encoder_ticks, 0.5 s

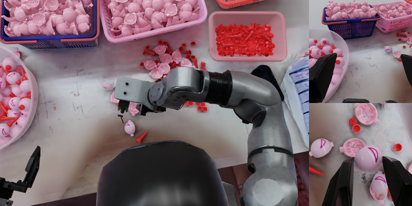R joints -74 -27 56 -8 76 76 -14, 236 25 56, 15 37 -92, 93 -36 1, 32. L joints 12 18 78 -42 -22 50 -83, 155 280 189, 89 -35 -28, -36 -93 2, 82. Camera 114 10 725, 16 -2 -99, -15 -99 0
1202,1742,2683,1960,2918,2915,1894,32,2182,2258,2931,1569,1796,2617,1100,82

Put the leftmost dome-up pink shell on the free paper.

1050,1752,2942,1866,2641,2715,2299,22,2182,2258,2931,1569,1796,2617,1100,82
